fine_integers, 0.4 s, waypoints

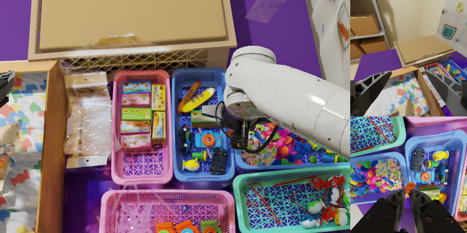R 468 -148 81, 11 -1 -99, 8 100 -1, 11. L 462 309 288, 78 -21 -59, -24 -97 2, 79. Camera 95 -35 948, 41 2 -91, 5 -100 0
46813,-14767,8062,1248,30319,-147,1125,46238,30947,28763,26694,-3151,13612,7880

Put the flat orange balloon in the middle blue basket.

46124,-10795,8062,7679,29395,-385,0,46237,30947,28763,26694,-3151,13612,7880
